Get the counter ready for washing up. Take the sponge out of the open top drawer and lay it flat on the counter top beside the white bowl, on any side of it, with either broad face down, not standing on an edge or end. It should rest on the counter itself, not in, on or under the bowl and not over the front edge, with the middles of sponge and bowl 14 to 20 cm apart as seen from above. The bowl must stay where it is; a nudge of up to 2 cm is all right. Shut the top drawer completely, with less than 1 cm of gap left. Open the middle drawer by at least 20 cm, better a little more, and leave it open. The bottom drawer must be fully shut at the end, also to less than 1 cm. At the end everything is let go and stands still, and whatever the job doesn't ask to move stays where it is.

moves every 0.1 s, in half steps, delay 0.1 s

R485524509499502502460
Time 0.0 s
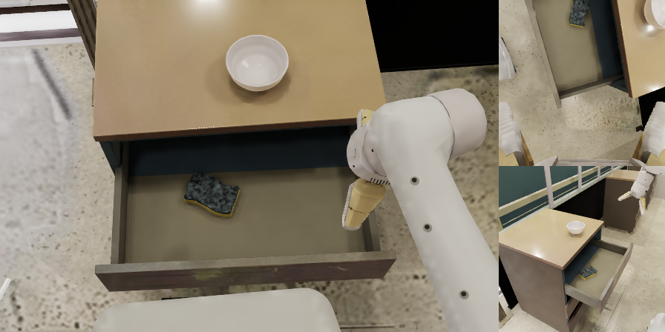C564 R540716350480593530482526405165e553679243

R471546517498504503460
R461560521495504504460
R461562521497504505479
R461560521497502505491
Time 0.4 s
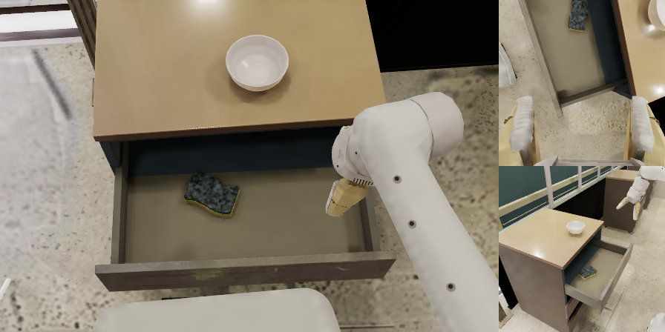C564 R536723353479593529478525406119e553679245

R462560519495504504500
R461560521494504506500
R461560521497502505500
R461560521497504505500
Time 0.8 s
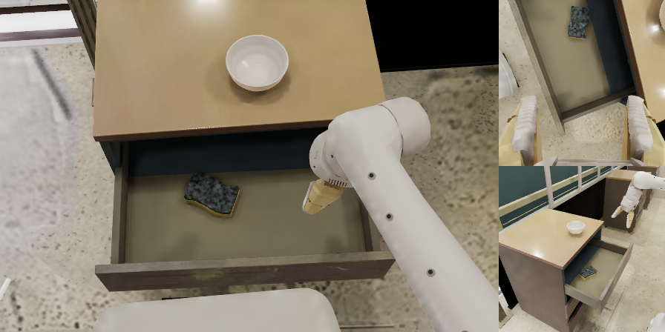C564 R527736358476593528474522406111e553680250

R461562521495504504500
R461560521495504504500
R459560519497504505500
R459560519497502505500
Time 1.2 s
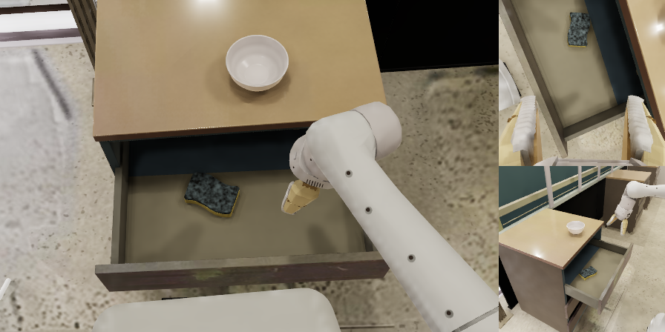C564 R520748362473593527470519406111e553681256

R462560519495502504500
R461562521494504506500
R459562519496504507500
R461562518497504505500
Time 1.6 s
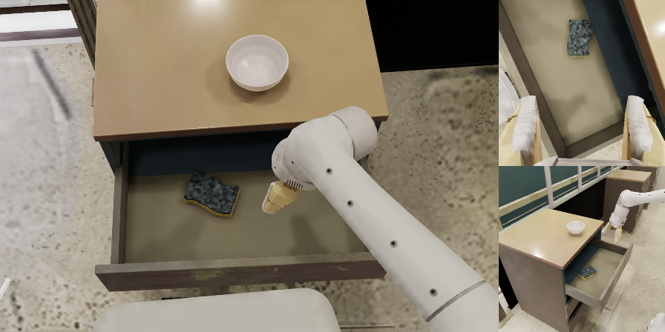C564 R513758366471592526467516407111e553683262

R462562519495504504500
R459562519495502504500
R459562519497502505500
R459560519497504505500
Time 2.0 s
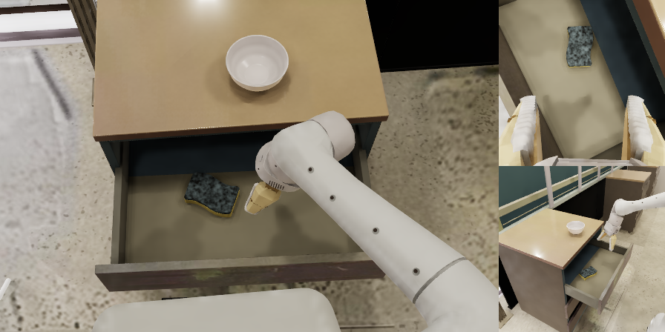C564 R506770370468592525463512408111e553686270

R459562519495504504500
R459562519495502504500
R459562519497502505500
R461562518497504505500
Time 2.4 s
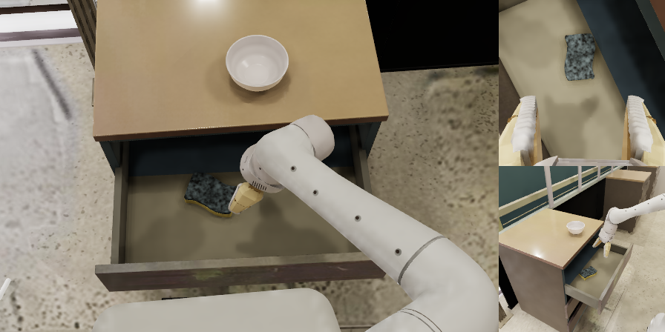C564 R498781375466591524460509409111e551689279

R461562518495504504500
R461562518495502504500
R461562518497504505500
R466558516497504505500
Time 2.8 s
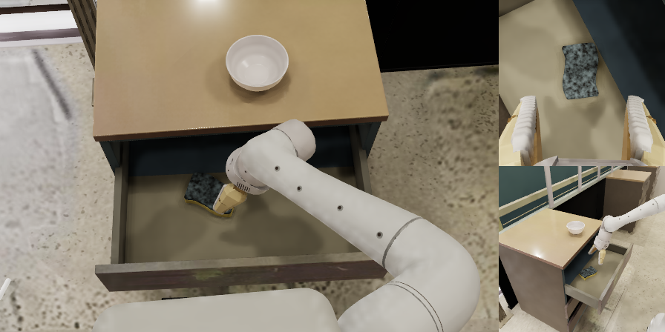C564 R489794379463590523456505410111e549694289

R479538511
R485532509
R484530511499502502500
R484530507
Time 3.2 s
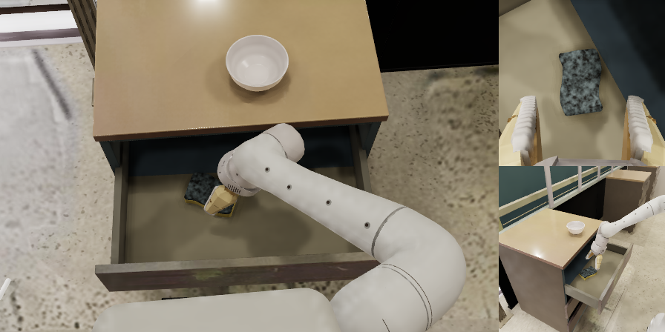C564 R484802382462589523455503411111e547697296

R490526505
R492522505
R493518503
R493514503
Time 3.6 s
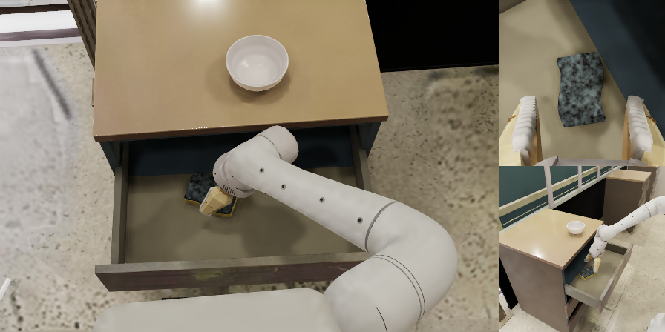C564 R482806383461589523455503411111e546699299

R493512503
R494512501
R496512502499502502500
R496512502
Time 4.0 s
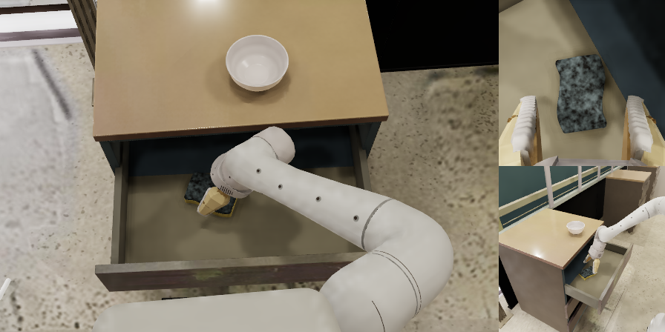C564 R481808384461589523455503411111e545700301

R499510502
R499504502
hold
hold
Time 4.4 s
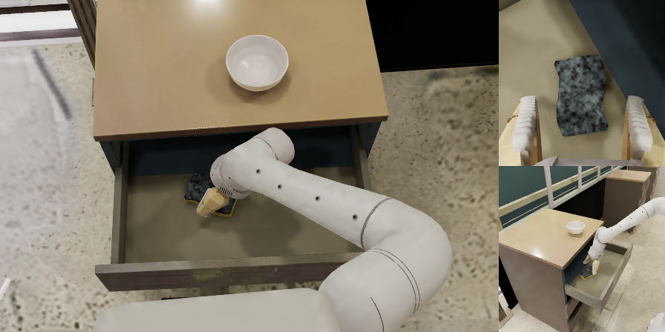C564 R481810384461589522454502411111e545701302

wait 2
R492522502
R483540504
R481546500
R485538502
R493520500498498499460
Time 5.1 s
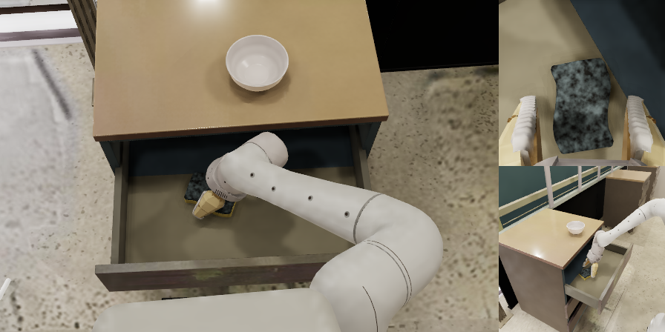C564 R478816385461589523454502411111e543703306

R498508499498498499460
R500500500500500500460
R500500500500500500465
R500500500500500500477
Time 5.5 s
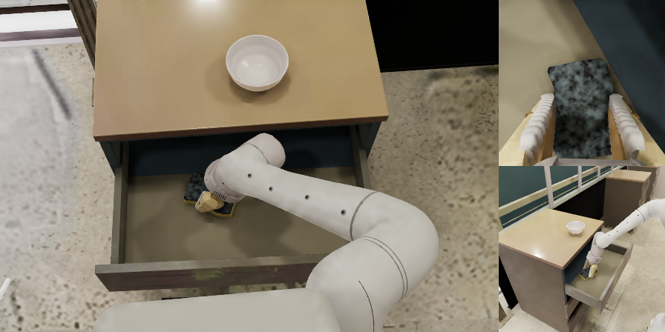C564 R477818385461589522454502411062e543704307

R500500500500500500485
R500500500500500500485
R500500500500500500485
R500476496
R499454490
R494422472
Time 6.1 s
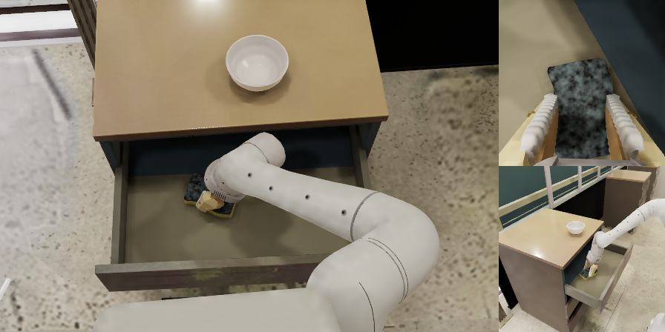C564 R477817384461590522454502411058e543704307

R487402457
R486392451
R485390455
R486388465
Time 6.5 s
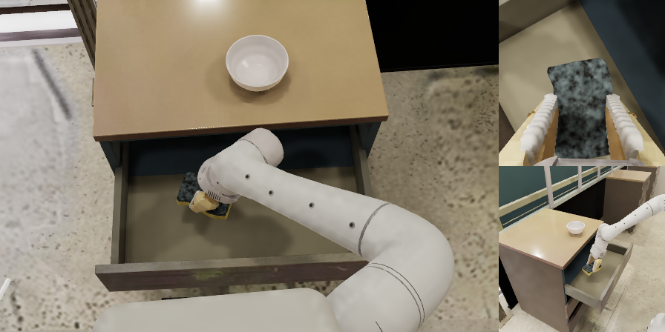C564 R475797376461590521454501411058e544694294

R484384476
R484380492
R481380500
R482382514
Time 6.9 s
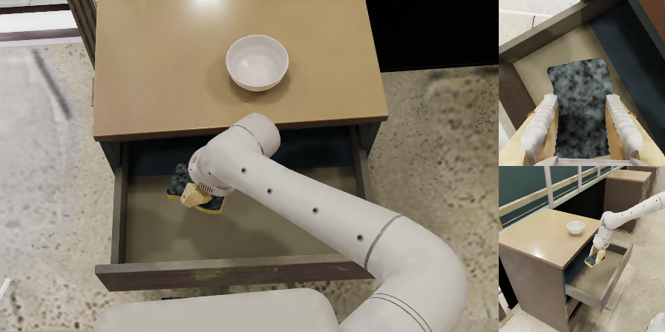C564 R473775371461590521454501411058e544688284

R480386525
R477392540
R478396550
R484440533
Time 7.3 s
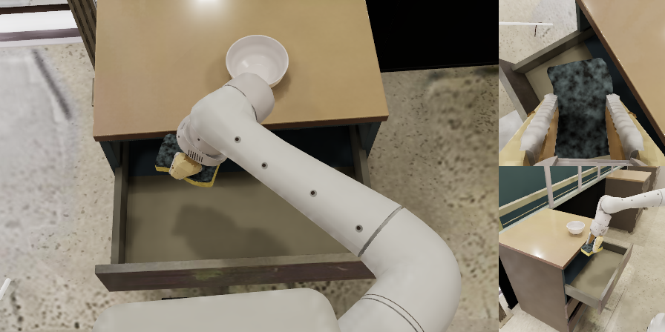C564 R470752377461590522454502411058e542687285

R490484512
hold
hold
hold
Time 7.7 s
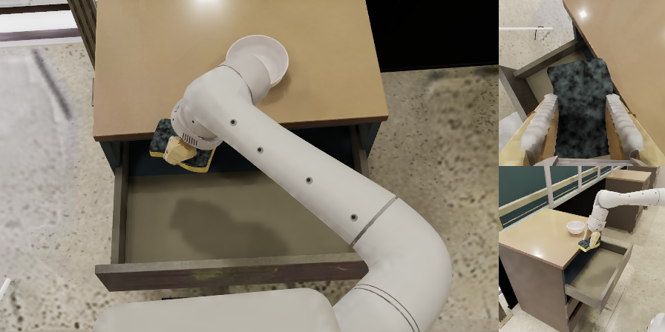C564 R468748380461589522454502411058e540688288

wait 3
R494500529
R490500557
R486504571
R486504571
R485506573
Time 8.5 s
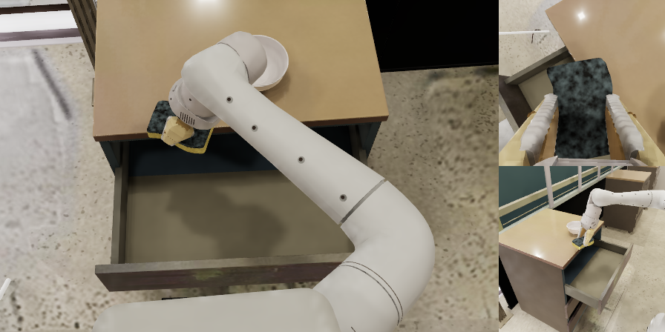C564 R466747391461589522454502411058e535691297

R485508573
R485508573
R486524567
R486542560
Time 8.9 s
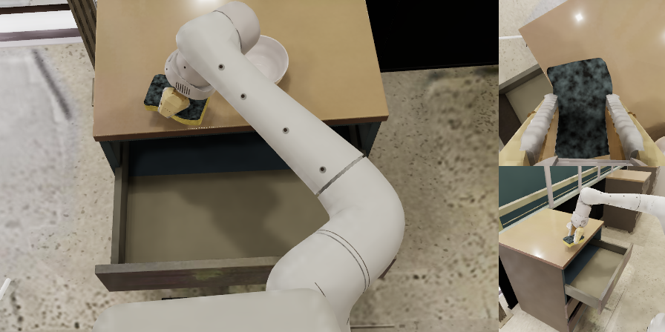C564 R464748405461589522454502411057e528698309

R490546550
R494542529
R496540510
R502524501500500500528
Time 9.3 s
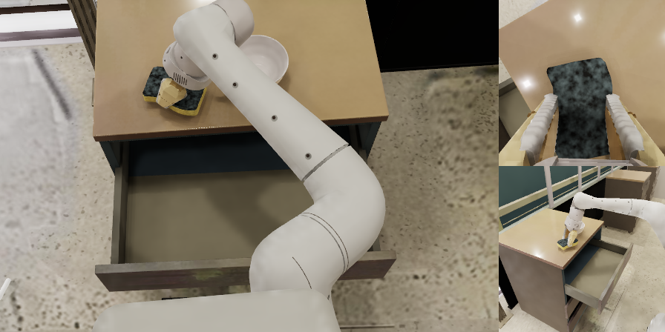C564 R462756414461589522454502411057e524704316

R503510499500498500528
R501502498500498500520
hold
hold
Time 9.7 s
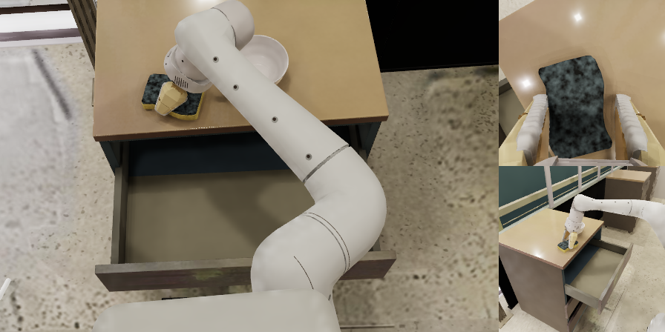C564 R462758414461589522455502411084e524704317

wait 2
R501464498
R500428496
R499414478
R500422455
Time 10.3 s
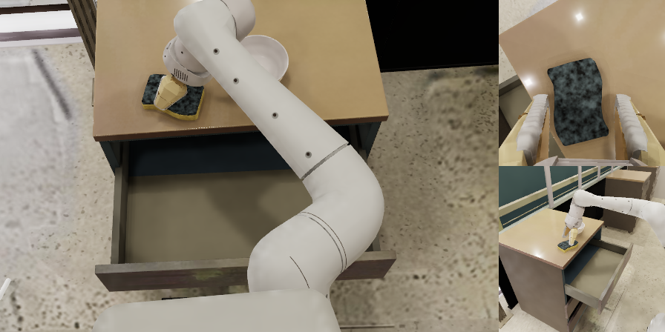C564 R463750412461589521455501411084e523703316

R501452468
R499480487
hold
hold
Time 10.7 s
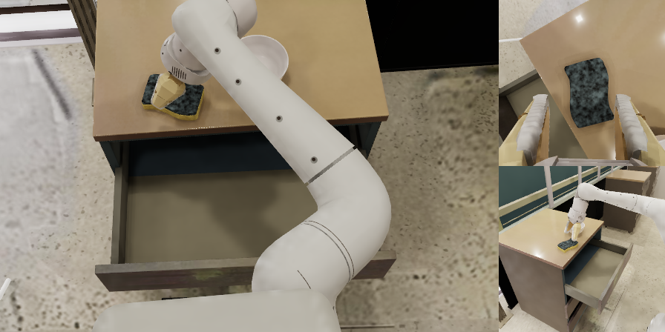C564 R463742407460589522455502411084e525699311

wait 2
R504508472502498497500
R509518444505494492500
R516516432508494491500
R516516432507494493500
R519520432505494492500
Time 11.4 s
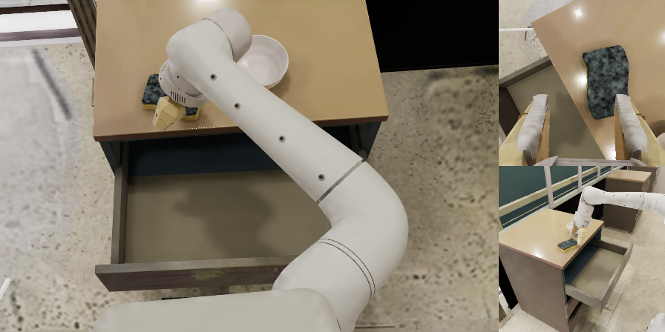C564 R464746397464590523458507409084e530693303

R518522433505494492500
R516526437507494493500
R518530438508492491500
R518530438506492490500
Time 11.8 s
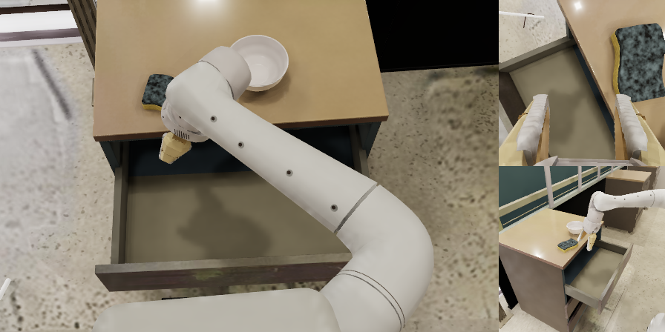C564 R466751385468591525463512408084e536688292

R517530440505494492500
R516534441507494493500
R518536441507494493500
R517534440505494492500
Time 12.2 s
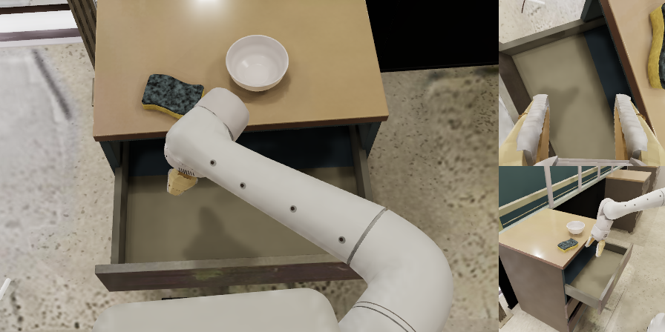C564 R469759371472592527469519407084e541684281

R517534440506494490500
R516534441506492490500
R516534441505492492500
R516536441507494493500
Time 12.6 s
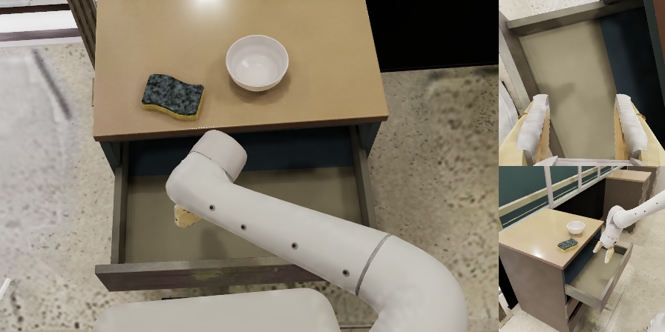C564 R472767359477593530476524406084e543682271

R516536441508494491500
R517534440506492490500
R514534440505492492500
R516534441507494493500
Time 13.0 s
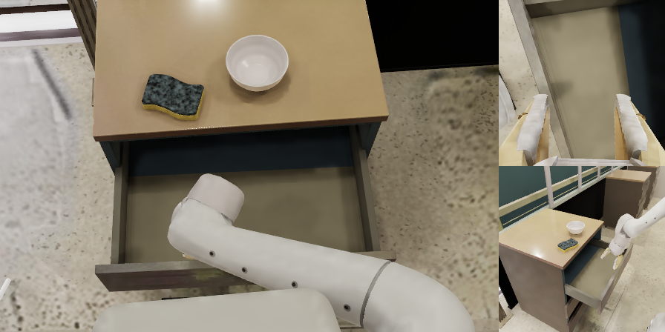C564 R475775346481593532482529406084e544680262

R516536441508494491500
R516536441506492490500
R513536442505492492500
R514536443505494492500
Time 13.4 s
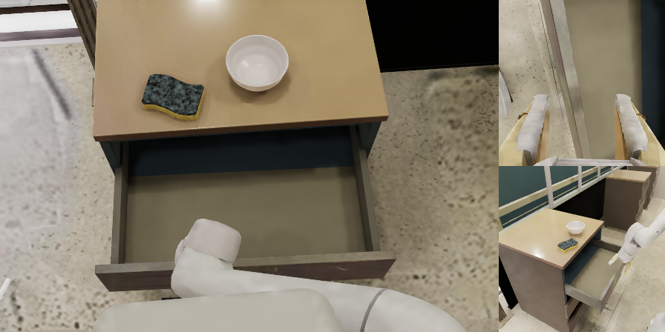C564 R477782336485592535488533407084e544678255

R516536441506492490500
R514534440508492491500
R513540445508492491500
R513546449506492490500
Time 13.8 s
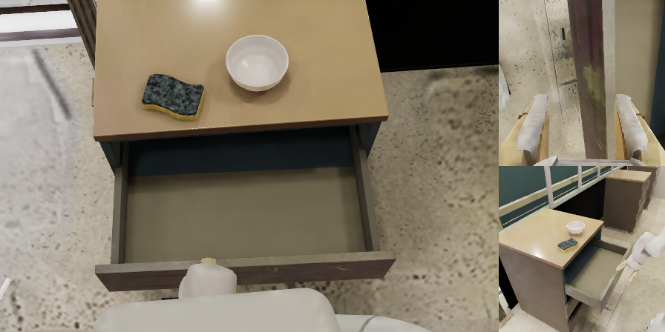C564 R480791322489592539495539408084e543677247

R511548453505492492500
R503554483505490492500
R500562514506490490500
R496566521504492490500
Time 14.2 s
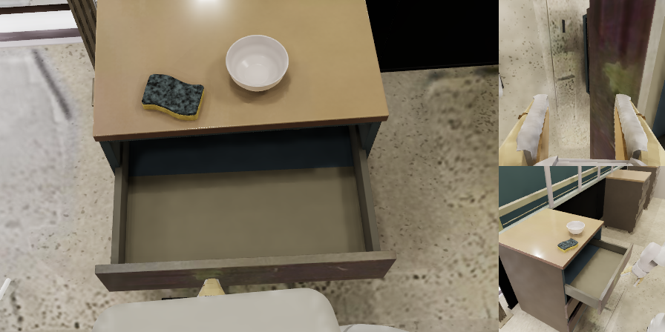C564 R482801317493590543502544410084e541677248

R496542521500494496500
R496518526
R498504537
R495502542
